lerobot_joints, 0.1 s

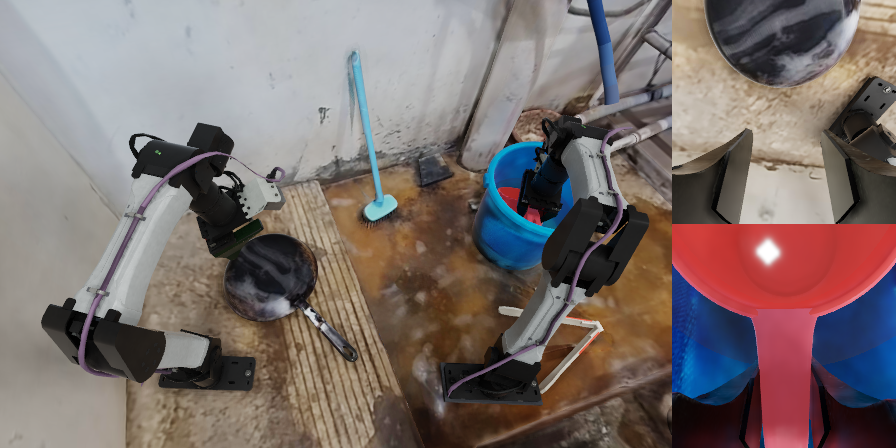R joints -16 113 105 -75 5 4, 350 -419 148, 8 -11 -99, -34 -94 7, 31. L joints -12 76 87 -90 14 50, 201 251 244, 13 -27 -95, -90 -44 0, 57. Camera -165 46 877, 55 0 -84, 3 -100 2
{"right_j1.pos": -15.6, "right_j2.pos": 113.4, "right_j3.pos": 104.9, "right_j4.pos": -75.4, "right_j5.pos": 4.5, "right_j6.pos": 3.9, "right_grip.pos": 35, "left_j1.pos": -12.2, "left_j2.pos": 75.6, "left_j3.pos": 87.0, "left_j4.pos": -90.1, "left_j5.pos": 13.8, "left_j6.pos": 50.2, "left_grip.pos": 65}

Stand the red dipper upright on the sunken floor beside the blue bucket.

{"right_j1.pos": -15.6, "right_j2.pos": 112.7, "right_j3.pos": 104.7, "right_j4.pos": -75.1, "right_j5.pos": 4.2, "right_j6.pos": 4.0, "right_grip.pos": 0, "left_j1.pos": -11.9, "left_j2.pos": 75.5, "left_j3.pos": 88.9, "left_j4.pos": -90.1, "left_j5.pos": 13.8, "left_j6.pos": 52.0, "left_grip.pos": 65}
